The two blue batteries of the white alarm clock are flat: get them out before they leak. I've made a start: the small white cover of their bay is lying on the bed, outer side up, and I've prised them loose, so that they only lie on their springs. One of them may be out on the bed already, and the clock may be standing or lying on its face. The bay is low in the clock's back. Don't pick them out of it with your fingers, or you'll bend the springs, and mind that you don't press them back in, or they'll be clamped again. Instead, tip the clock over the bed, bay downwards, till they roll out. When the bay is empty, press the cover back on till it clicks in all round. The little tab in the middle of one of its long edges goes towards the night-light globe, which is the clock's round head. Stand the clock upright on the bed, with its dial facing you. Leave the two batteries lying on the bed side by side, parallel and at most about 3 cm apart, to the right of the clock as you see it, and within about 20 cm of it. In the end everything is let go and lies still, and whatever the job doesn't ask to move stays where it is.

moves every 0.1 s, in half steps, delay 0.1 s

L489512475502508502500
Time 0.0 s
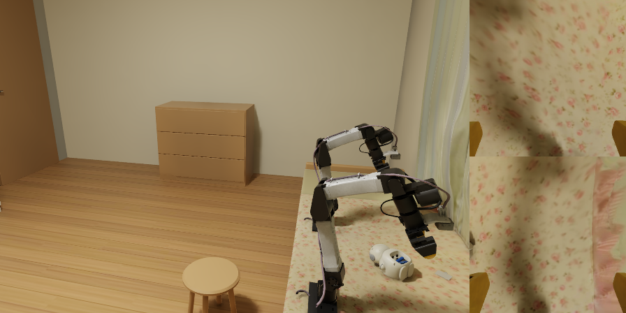C517 R651654490546588487476498403094 L691653660548587490477501403094

L480522448502516502500
L472528431502520502500
L468522429502518498500
L468520431504516498500
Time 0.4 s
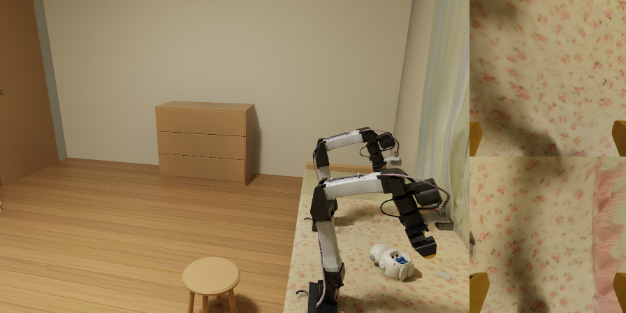C517 R651654490546588487476498403094 L688658651542589485466501406094

L476514448504510498500
L478516450502510498500
L478518444502512496500
L472522435502516498500
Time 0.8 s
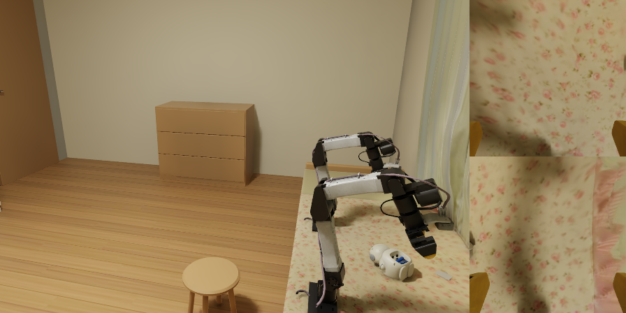C517 R651654490546588487476498403094 L683663640539590482455502411094

L478516450502510498500
L478516450502510498500
L477520442502512498500
L474526432502516500500
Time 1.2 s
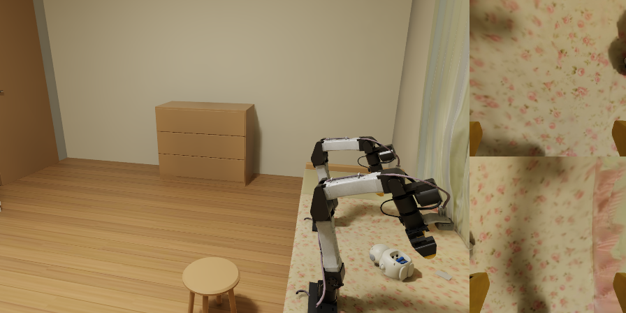C517 R651654490546588487476498403094 L679667630536591480446503416094

L482522448502510500500
L484526447502510500500
L481528440504512500500
L476532430504516502500
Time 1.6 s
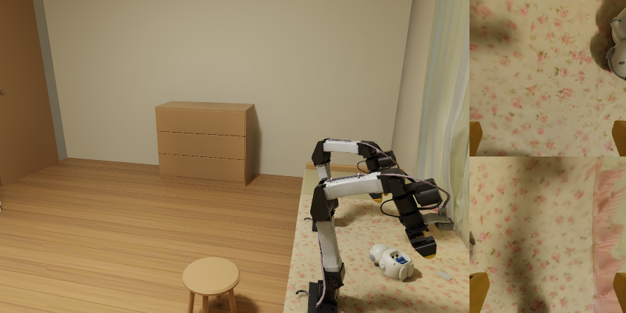C517 R651654490546588487476498403094 L674671620533591477437503422094

L482526446504512502500
L482526446504512502500
L481528438502514500500
L475534426502518502500
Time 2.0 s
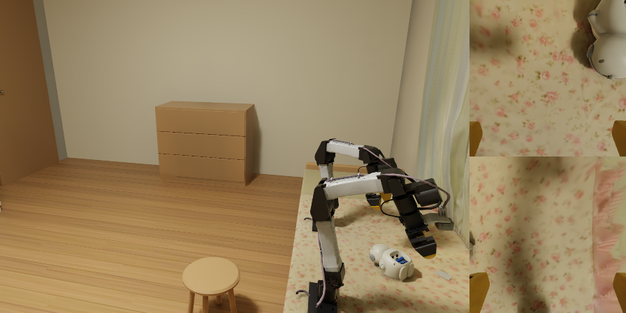C517 R651654490546588487476498403094 L670675610529592475429504430094

L479528444504514502500
L479528444504514502500
L479526436502516500500
L475528424500518500500
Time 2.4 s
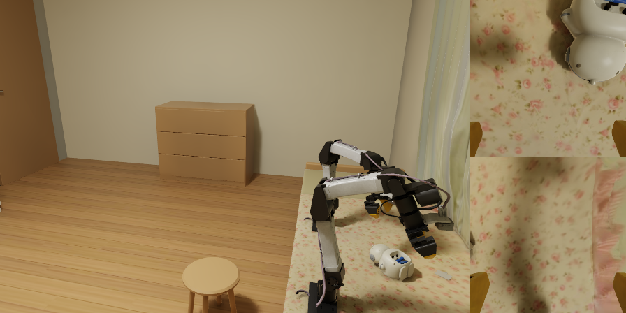C517 R651654490546588487476498403094 L666680601525594475423504437094

L481518438500514500500
L483514438498514500500
L487508435496514500500
L486504431494514499500
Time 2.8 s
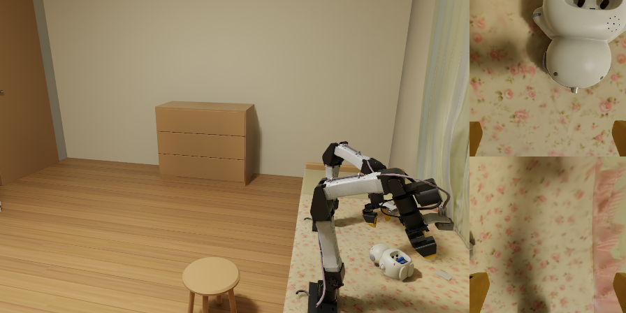C517 R651654490546588487476498403094 L662688592520595477416504445094

L487500439494514499500
L488496445494512499500
L493488457492510499500
L498492464492506499500
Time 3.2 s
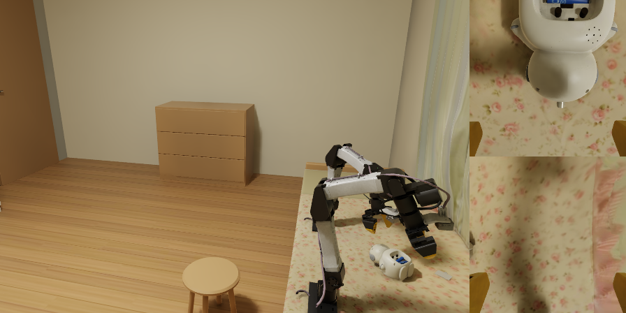C517 R651654490546588487476498403094 L660691586518596477414505450094

L501494470492506499500
L501498472492504499500
L499502474494504499500
L497506476494504501500
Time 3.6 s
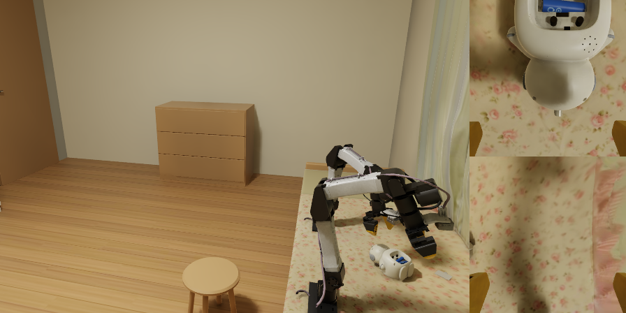C517 R651654490546588487476498403094 L660692583519595476413505451094

L496512480
L494510487
L493508491
L493506493
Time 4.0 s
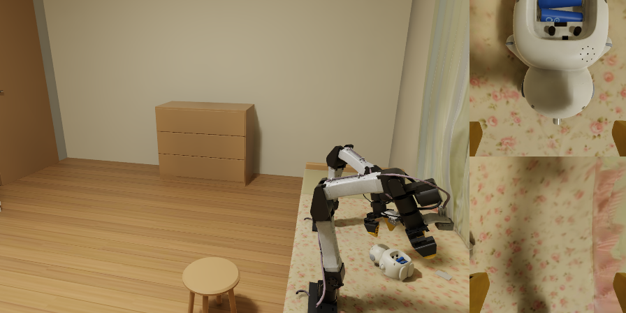C517 R651654490546588487476498403094 L661693581519595474413504451094

L495504493
L495504493
L495504491
L495504493
L495502493
L495502493
L495502493
L495502493
L495502493
L495502491
L495502493
L497500492
L497498492
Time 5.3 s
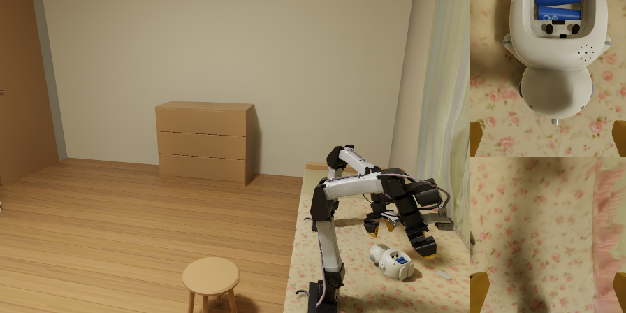C517 R651654490546588487476498403094 L660694581518595474413504451094

L497498494
L497498494
L497498494
L497498494
L497498494
L497498494
L500498496
L500498496
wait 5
L502498498
L502496498
hold
L501508492
L502518486498500498500
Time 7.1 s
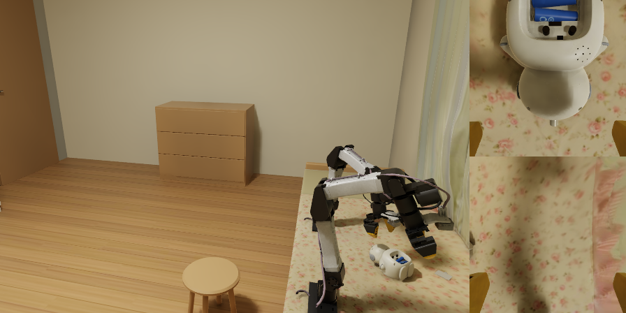C517 R651654490546588487476498403094 L660694580518595473412503452094

L502536480498502498500
L502550482
L501562488504500500500
L501564492
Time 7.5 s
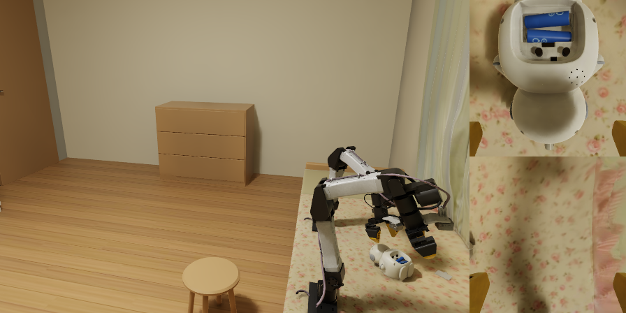C517 R651654490546588487476498403094 L661697575519593469412503453094

L502560498
L504552502506498501500
L503540508506498501500
L503534508506498501500
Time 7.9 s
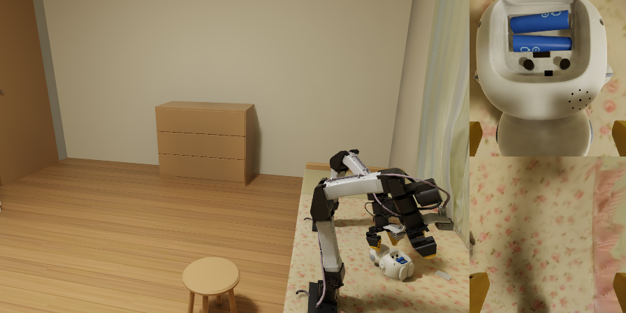C517 R651654490546588487476498403094 L662706571519593469411503454094

L505532507
L505534507
L503530512506498501500
L503526512
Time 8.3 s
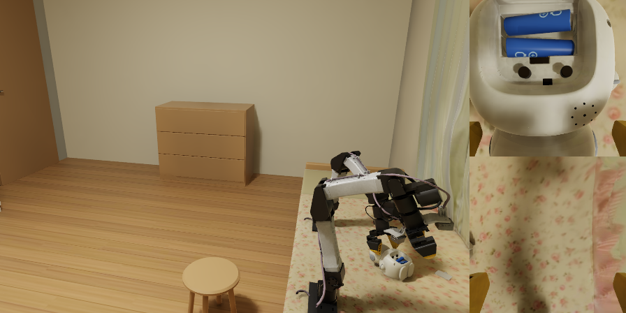C517 R651654490546588487476498403094 L662709570519593469411503454094

L505526509
L505528509
L505532511
L504528514
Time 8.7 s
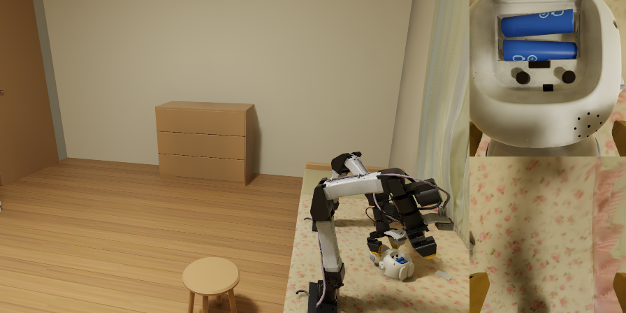C517 R651654490546588487476498403094 L663711569519593469411503454094

L502526514506498501500
L500522516506498501500
L502518514
L502516514
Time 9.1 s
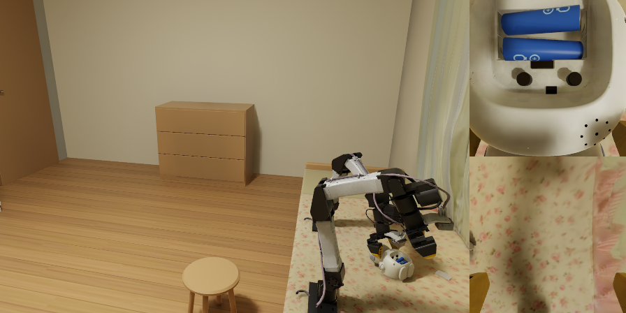C517 R651654490546588487476498403094 L663712569520593469411503454094

L502514514
L502514514
L502514514
L502514514
L502514514
L501512512
L501508508
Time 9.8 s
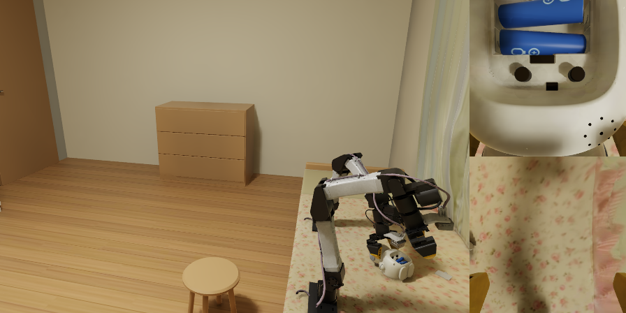C517 R651654490546588487476498403094 L662713570519594471411504454094

L502502504
L502500504
L502500502
hold
L502500504
L504500504
L504500504
hold
L502504502
L504508500
L502506500
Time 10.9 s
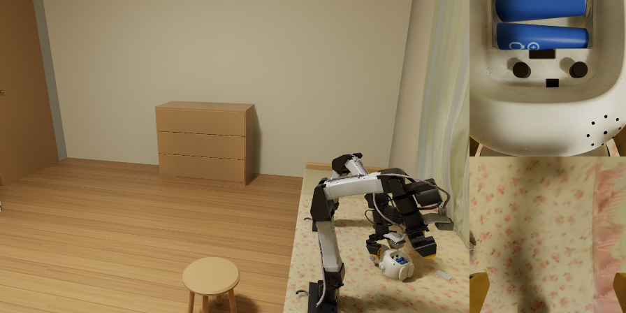C517 R651654490546588487476498403094 L662714571519594471411504454094

L502506502
hold
hold
L502500502500500500462
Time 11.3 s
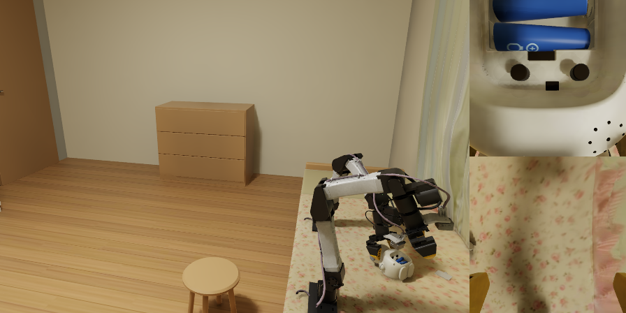C517 R651654490546588487476498403094 L662715571519594471411504454094

L502500502500500500462
L500506502502500502472
L498504502502500502471
L498504502502500502471
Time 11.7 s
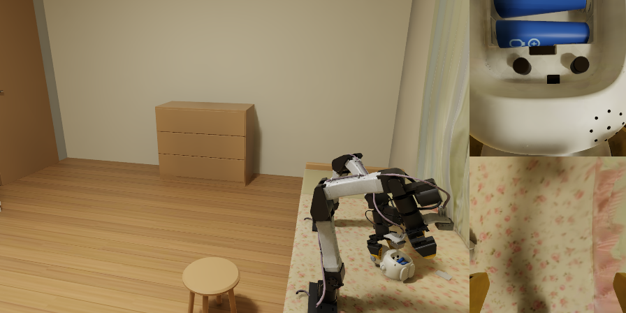C517 R651654490546588487476498403094 L663714570519594470411504454085

L500504502
L500504502
L498504502
L500504502
L500504502
L498504502
L500504502
L500504502
L498504502
L500504502
L500504502
L498504502
L500504502
L500506502502500502514
L498506504502500502509
L500512502502500502508
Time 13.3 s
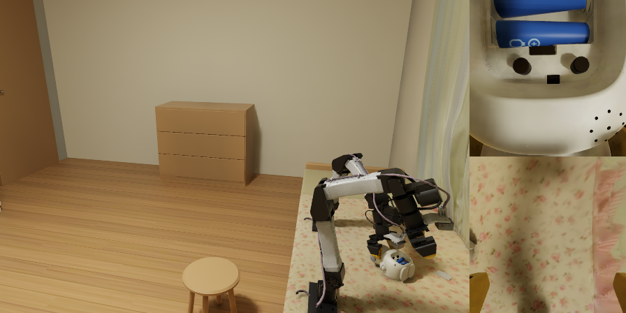C517 R651654490546588487476498403094 L663715570519594471411504454089

L502514500
L502516500
L502512500
L500512502
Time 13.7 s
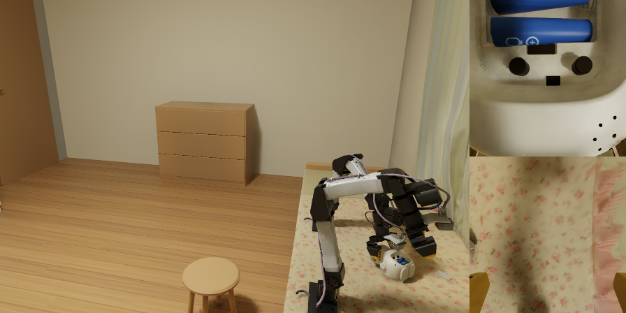C517 R651654490546588487476498403094 L663716570519594471411504454093

L500512504
L500512504
L500512504
L500512504
L500512504502500502463
L500512504502500502463
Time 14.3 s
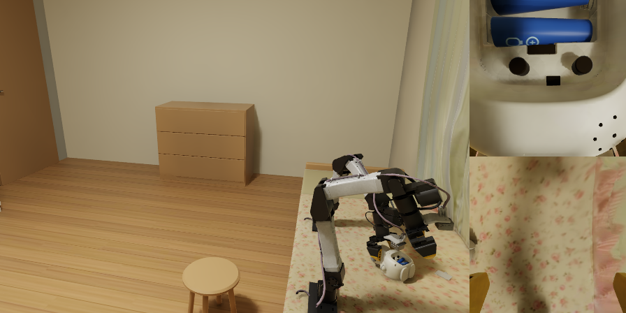C517 R651654490546588487476498403094 L663716570519594470411504454091

L500510504502500502467
L500512504502500502467
L500512504502500502467
L500510504
L500512504
L500512504
L500512504
L498512504
L498512504
L498510504
L500512504
L498510504
L498510504
L498512504
L500512504
L498510504
L504476498498498500490
L507440489494498499490
L510410481489498495490
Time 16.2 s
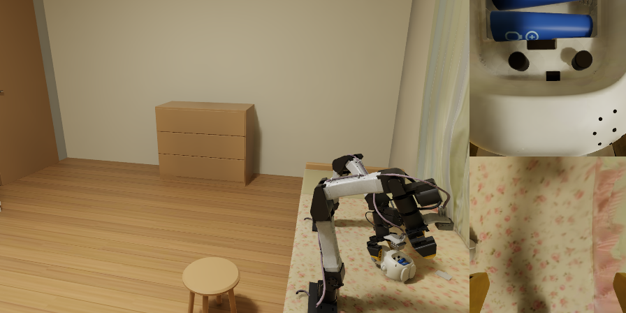C517 R651654490546588487476498403094 L663716570519594470411504454090

L516382468481498492490
L520370460475498491490
L520360460473498489490
L517374470478492501490
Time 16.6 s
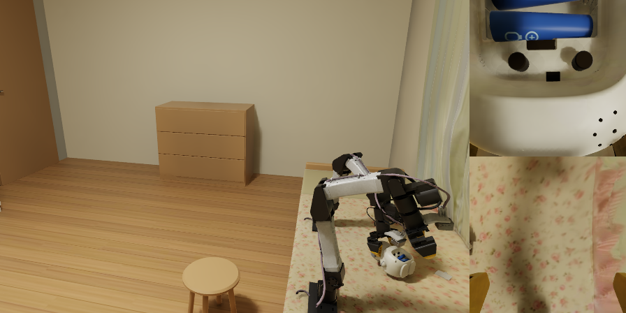C517 R651654490546588487476498403094 L662710571518595474411504454090

L515388476479484508490
L518396478481470524490
L516410480484458540490
L512420479486452550490
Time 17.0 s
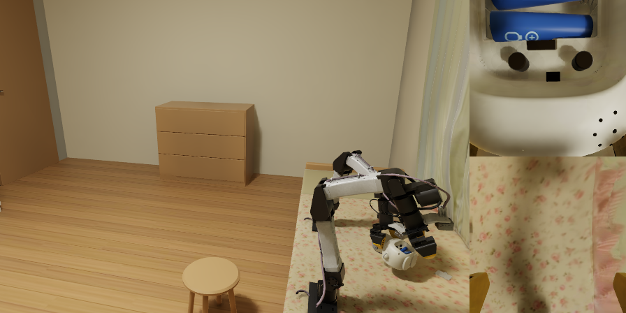C517 R651654490546588487476498403094 L663702571513596476413499450090

L508426479486448554490
L499422478488448556490
L497418476486446558490
L497418474486446558490
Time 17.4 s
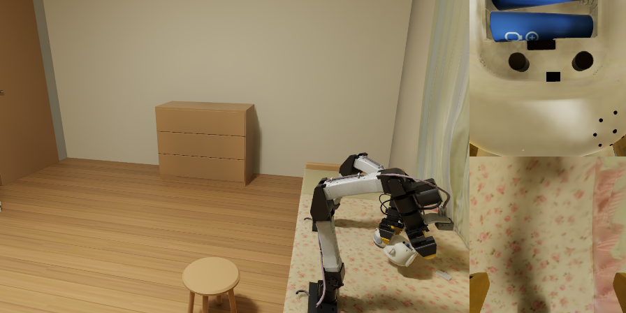C517 R651654490546588487476498403094 L664696572488598483436479426090

L496420478486446558490
L496424480489446560490
L494424481489446560490
L494426481489446562490
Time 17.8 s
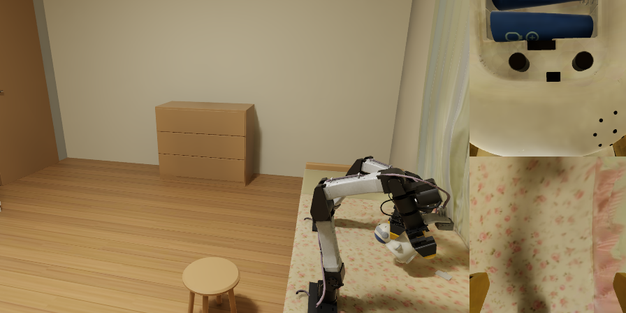C517 R651654490546588487476498403094 L664691572465591479467467411090

L494428479489444562490
L494436479489444562490
L494442479491444563490
L492444483494446567490
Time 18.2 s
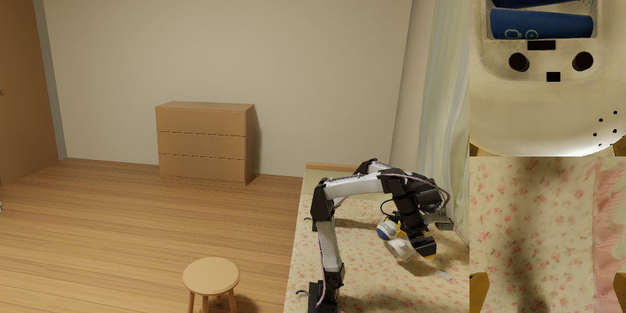C517 R651654490546588487476498403094 L665688571449581470498465406090

L492450487496446571490
L494450487496446573490
L496446486496446573490
L498450484494444573490
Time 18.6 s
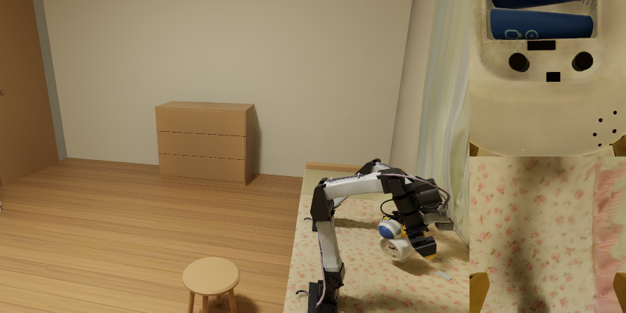C517 R651654490546588487476498403094 L665687571436563456537475410090

L500454486494444571490
L497450490493450565490
L495432493490458557490
L495418491486470540490
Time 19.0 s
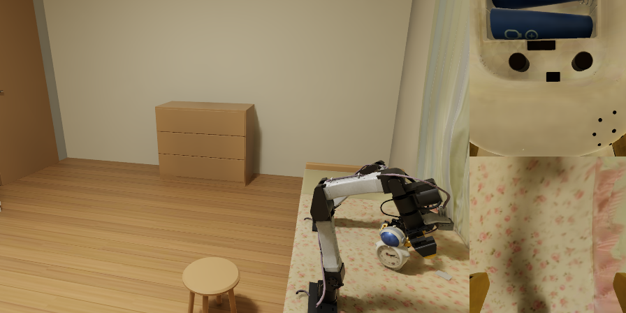C517 R651654490546588487476498403094 L667695570433546442563495423090

L495414491485482528490
L497424492484488516490
L499434492481492508490
L499444494483494506490
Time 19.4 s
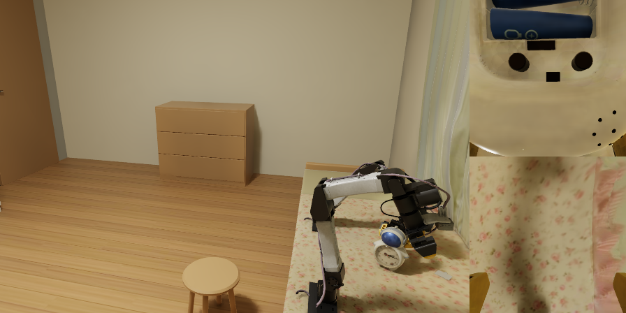C517 R651654490546588487476498403094 L667695569433540437570504428090

L499446494483494506490
L501450492481494506490
L501456494483494506490
L501466494487494506490
